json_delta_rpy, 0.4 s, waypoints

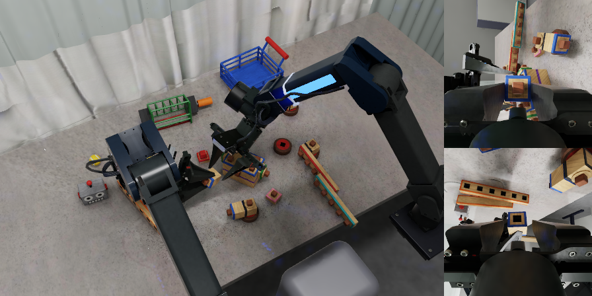R 350 64 131, -14 75 -65, -97 -24 -7, 46. L 343 97 126, -25 -91 -33, -1 35 -94, 31. Camera -169 354 1037, 51 -29 -81, -51 -86 -1

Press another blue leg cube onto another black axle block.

{"right": {"position": {"x": 36.9, "y": -57.7, "z": -0.5}, "rotation": {"roll": -7.4, "pitch": 2.7, "yaw": -15.7}, "grip": 0.55}, "left": {"position": {"x": -2.3, "y": -6.9, "z": 10.0}, "rotation": {"roll": 2.3, "pitch": -2.7, "yaw": -4.8}, "grip": 0.00}}
